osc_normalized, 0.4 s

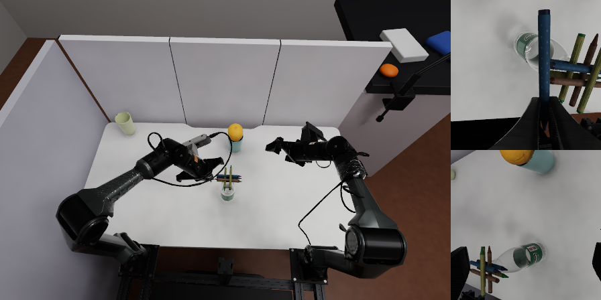R 320 -181 278, 36 58 -73, 0 -78 -63, 99. L 237 59 242, 10 -38 -92, 23 -89 40, 7. Camera -115 -3 1005, 52 1 -86, 3 -100 1

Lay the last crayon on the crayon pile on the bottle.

[0.027, -0.066, 0.014, 0.016, -0.052, -0.038, -1.00, -0.014, -0.099, -0.034, -0.098, -0.043, -0.143, 1.00]
